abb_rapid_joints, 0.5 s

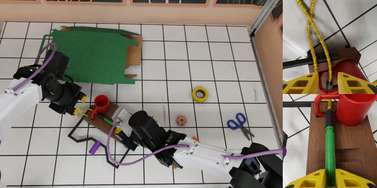R joints 54 93 42 10 -2 -5, 254 20 75, 44 61 -66, 83 -56 4, 11. L joints -16 100 73 -51 16 -75, 332 160 100, 12 -33 -94, 82 -50 28, 23. Camera 1 -4 859, 44 -5 -90, -3 -100 5
T_ROB_R: MoveAbsJ [53.6,92.7,41.7,10.0,-2.0,-4.6], vmax, fine, tool0;
T_ROB_R: g_MoveTo 10.8;
T_ROB_L: MoveAbsJ [-16.1,99.7,72.8,-50.9,16.3,-74.6], vmax, fine, tool0;
T_ROB_L: g_MoveTo 23.3;

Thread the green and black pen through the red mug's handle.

T_ROB_R: MoveAbsJ [53.8,87.6,37.5,9.7,-1.4,-4.3], vmax, fine, tool0;
T_ROB_R: g_MoveTo 0.0;
T_ROB_L: g_MoveTo 22.0;
